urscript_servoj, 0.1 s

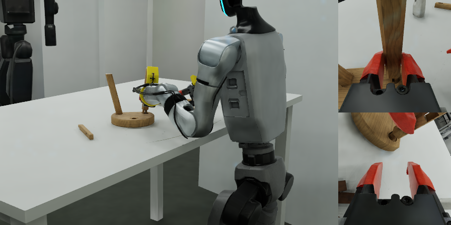R joints -17 -52 46 -36 4 28 -7, 274 -51 52, 75 55 -36, 62 -43 66, 32. L joints -19 9 -11 -21 9 41 -34, 337 6 72, 71 -64 -28, -69 -71 -12, 19. Camera -548 1095 352, 57 -79 -23, -81 -59 1
servoj([-0.2907, -0.9062, 0.8082, -0.6198, 0.0731, 0.4904, -0.1180]) # right
rq_move(162) # right
servoj([-0.3372, 0.1505, -0.1990, -0.3603, 0.1529, 0.7083, -0.5945]) # left
rq_move(198) # left

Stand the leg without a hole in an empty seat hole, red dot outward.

rq_move(158) # right
servoj([-0.3108, 0.1710, -0.2550, -0.3631, 0.2048, 0.6498, -0.5618]) # left
rq_move(255) # left
